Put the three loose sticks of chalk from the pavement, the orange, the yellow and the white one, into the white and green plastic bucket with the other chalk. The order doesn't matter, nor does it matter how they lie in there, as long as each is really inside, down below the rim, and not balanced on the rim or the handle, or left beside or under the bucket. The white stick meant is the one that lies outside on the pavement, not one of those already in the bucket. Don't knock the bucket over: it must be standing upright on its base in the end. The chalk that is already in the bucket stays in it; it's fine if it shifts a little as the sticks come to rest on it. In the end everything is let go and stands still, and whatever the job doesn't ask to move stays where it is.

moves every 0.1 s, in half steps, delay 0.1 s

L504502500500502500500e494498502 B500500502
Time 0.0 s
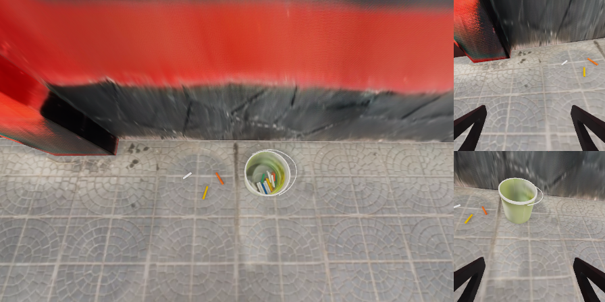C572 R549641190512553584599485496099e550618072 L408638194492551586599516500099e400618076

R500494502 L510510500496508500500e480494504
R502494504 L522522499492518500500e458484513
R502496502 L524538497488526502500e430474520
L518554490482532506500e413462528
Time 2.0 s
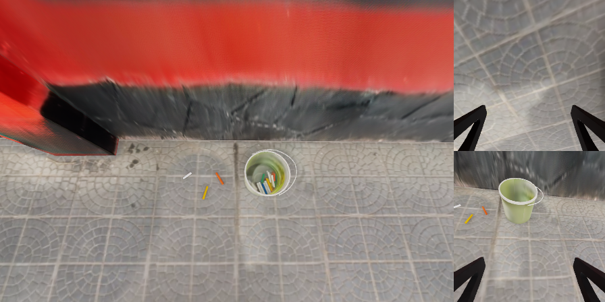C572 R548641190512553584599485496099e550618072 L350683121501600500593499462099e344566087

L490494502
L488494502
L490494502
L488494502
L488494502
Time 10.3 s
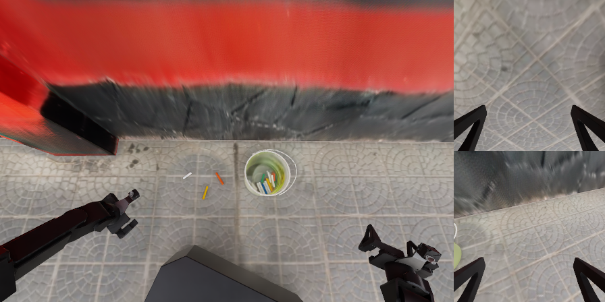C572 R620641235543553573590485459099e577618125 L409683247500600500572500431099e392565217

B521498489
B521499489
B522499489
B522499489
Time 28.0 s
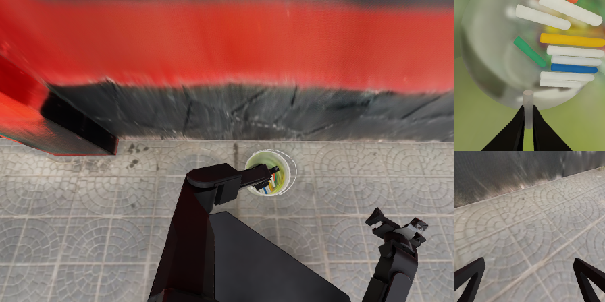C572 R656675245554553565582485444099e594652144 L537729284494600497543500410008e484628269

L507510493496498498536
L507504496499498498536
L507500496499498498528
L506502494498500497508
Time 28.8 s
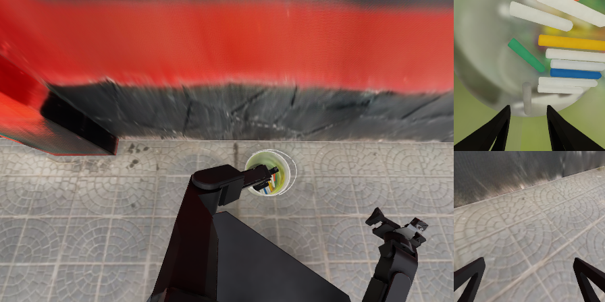C572 R656675245554553565582485444099e594652144 L538731284495600496543498410042e487628268

L502500496
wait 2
L502484503502500499500
L504466509504500495500
L508442509508502490500
L494430516512500490500
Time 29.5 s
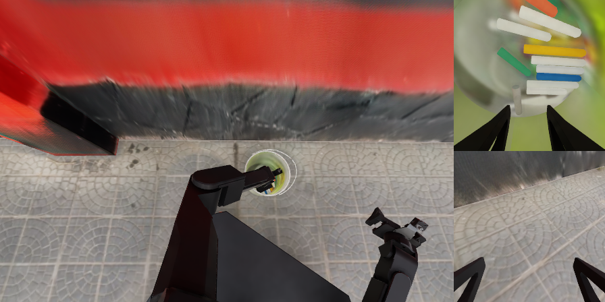C572 R656675245554553565582485444099e594652144 L542727281498600496542497409042e485628269

L486424523515500490500
L496420524517500489500
L506414517517502486500
L507412514517500486500
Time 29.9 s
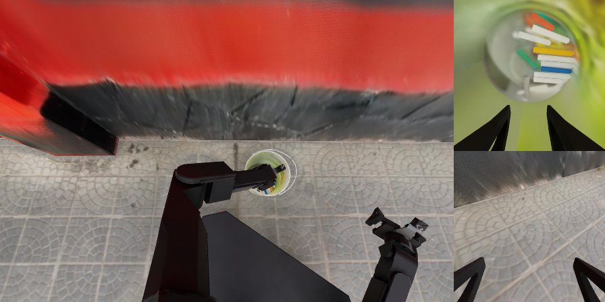C572 R656675245554553565581485444099e594652144 L543711285506600507543504410042e474623272

L498394508517494486500
L495376503516488485500
L475360498521484477500
L455358496527478475500
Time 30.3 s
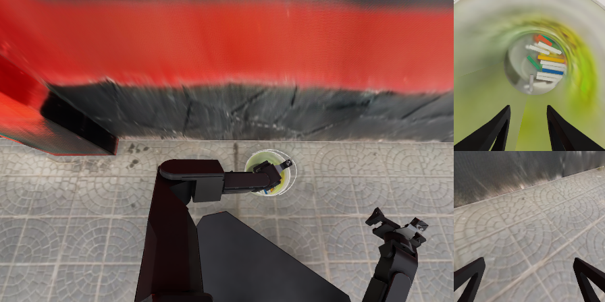C572 R656675245554553565581485444099e594652144 L544692286513597518551509415042e465619274

L399408477517474486500
L373452466509472492500
L348490468503468501500
L344502473499466506500
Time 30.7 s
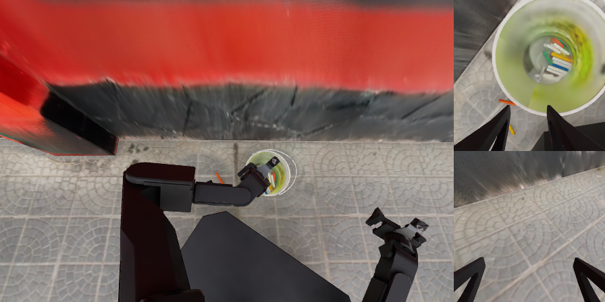C572 R656675245554553565581485444099e594652144 L526677282517593531569512428042e446614269

L349518477494464509500
L350530476489464509500
L350556483484464513500
L348574490478464514500
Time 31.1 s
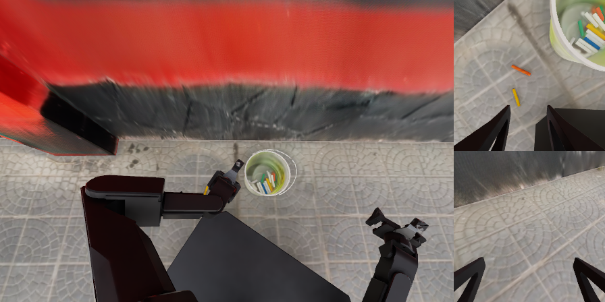C572 R656675245554553565581485444099e594652144 L498682276506596526584509447042e429609260

L373606492467464512500
L389626491459466510500
L419638500477470508500
L440646499495474508500
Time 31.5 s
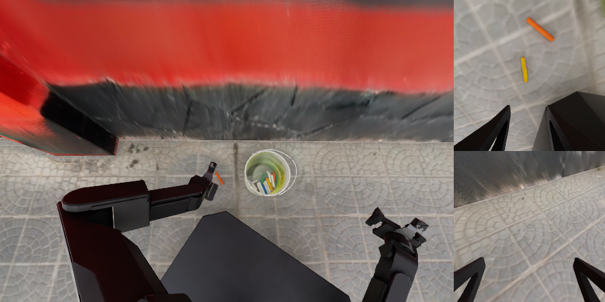C572 R656675245554553565581485444099e594652144 L476705273499600502594502467042e423610252

L478634481496486505500
L491612482495492503500
L494570502
L497542507501498502500
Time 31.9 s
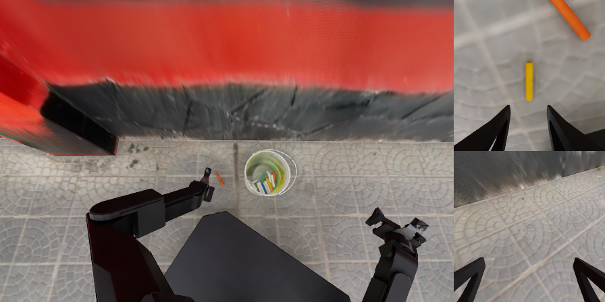C572 R656675245554553565581485444099e594652144 L475725269499600499596500473042e428621248

L499518510
L497508507
L497502507
L499502506
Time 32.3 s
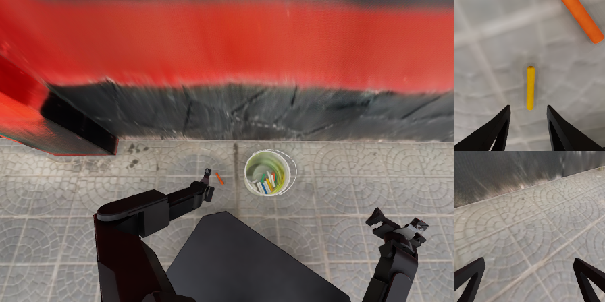C572 R656675245554553565581485444099e594652144 L475729269500600499596500473042e431623247

L499502506
L499502506
L499502506
hold
hold
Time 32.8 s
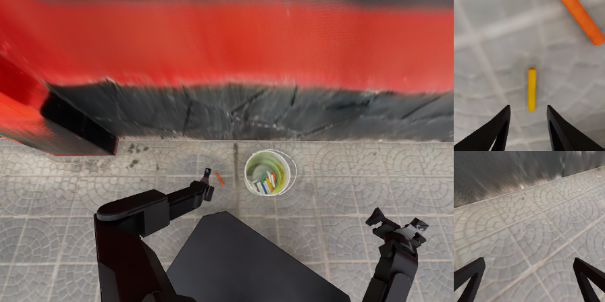C572 R656675245554553565581485444099e594652144 L475729270499600500596501473042e431623248

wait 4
L500508500
L500516500501502502500
L499526498
L501530497
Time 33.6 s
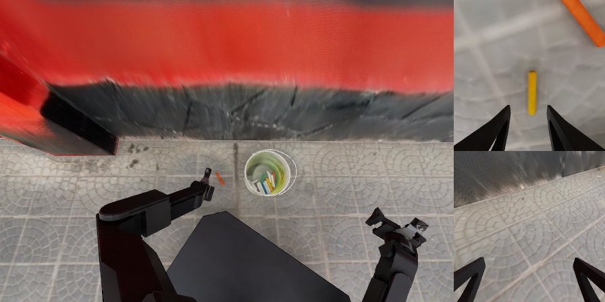C572 R656675245554553565581485444099e594652144 L475731270499600501596501472042e432624247

L499528498
L497524499
L498518501
L498514501
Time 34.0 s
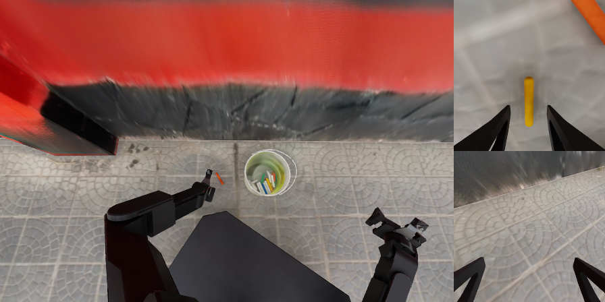C572 R656675245554553565581485444099e594652144 L476735270499600501596501472042e435627247

L498512501
L500510500
L502506499500500500460
L502504499500500500460
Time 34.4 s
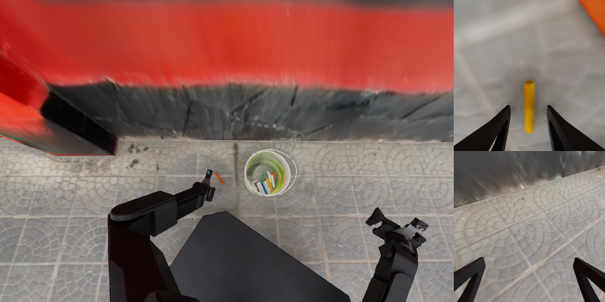C572 R656675245554553565581485444099e594652144 L477737270500600500596500471029e436628247

L491504501499500503472
L500500500500500500492 B500500500
L500500500500500500493
L502500499500500500493
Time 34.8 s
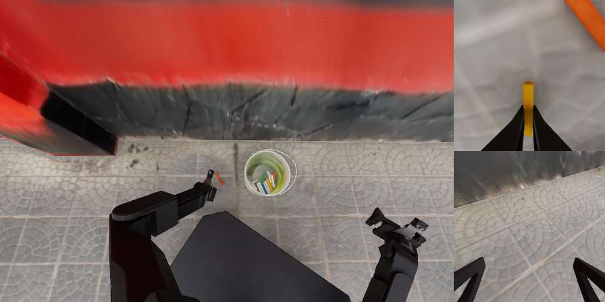C572 R656675245554553565581485444099e594652144 L477737270500600500596500472008e436628247

hold
L505480497499502498493
L507462496499502496493
L513420491499512496493
L501390490499520498493
L503360508503530498493
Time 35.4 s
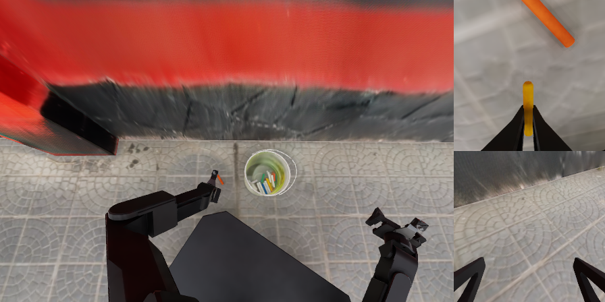C572 R656675245554553565581485444099e594652144 L482725268502600500594498466008e433623249

L520348513503534498493
L549352513512540497493
L564358521526542495493
L589378511529542493493
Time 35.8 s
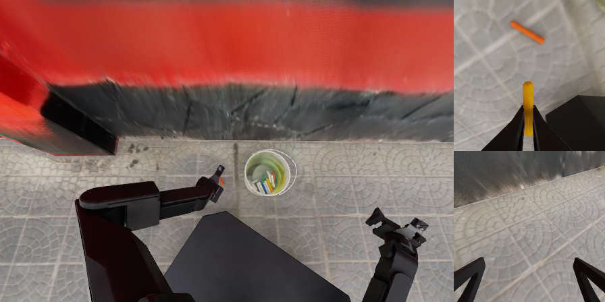C572 R656675245554553565581485444099e594652144 L489699272501600509583504445008e428611257

L603396507529544493493
L621420517522542490493
L626434528519540492493
L638458532514536493493
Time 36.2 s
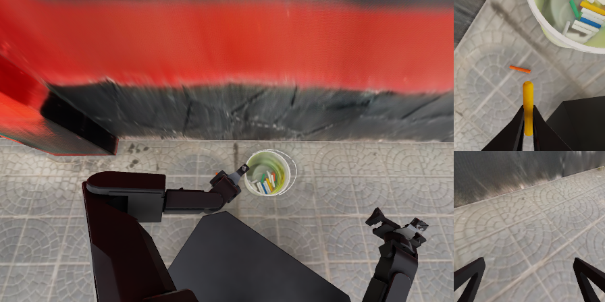C572 R656675245554553565581485444099e594652144 L509682278508596527563516424008e436609265

L638474536510534493493
L621488538505524497493
L608494537503518498493
L572498522499510498493
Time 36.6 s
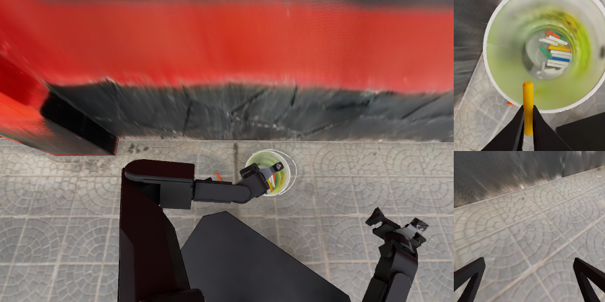C572 R656675245554553565581485444099e594652144 L535677284519594529547517413008e450613273

L540502510497504499493
L507506503
L500506500
L498504497
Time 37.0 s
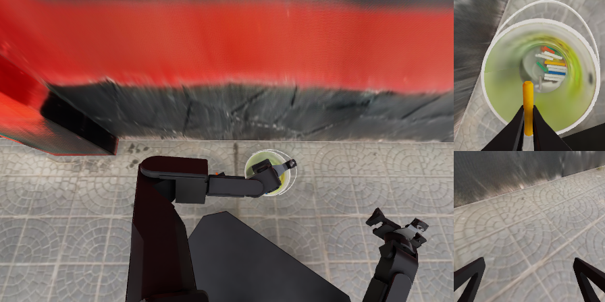C572 R656675245555553565581485444099e594652144 L541677286520594529545517412008e457614275

L499502496
L499502496
L499502496
L499502498
hold
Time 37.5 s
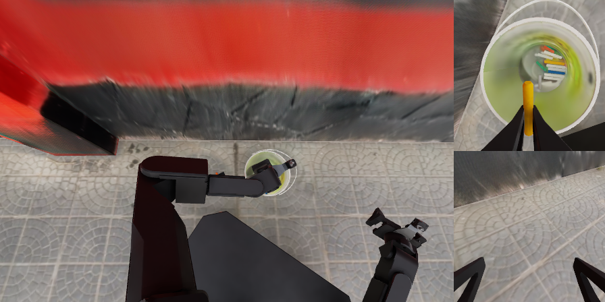C572 R656675245555553565581485444099e594652144 L541677285519594528545516412008e457614275

hold
hold
L498512501499500503493
L495524503498500504493
L495546503493498507493
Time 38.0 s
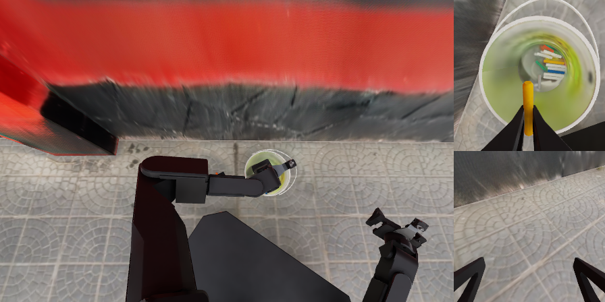C572 R656675245555553565581485444099e594652144 L541678285518595527544516412008e458615275

L493560504488498510493
L496568505487498513493
L496568508489498512493
L496570508489498509493
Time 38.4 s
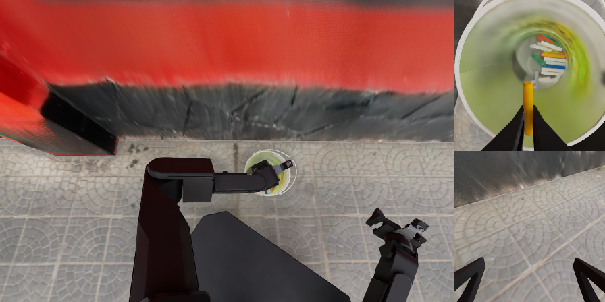C572 R656675245555553565581485444099e594652144 L540688285513597519544512411008e461617274

L494570509492498510493
L494570509492496510493
L496570505491498508493
L493570504491498508493
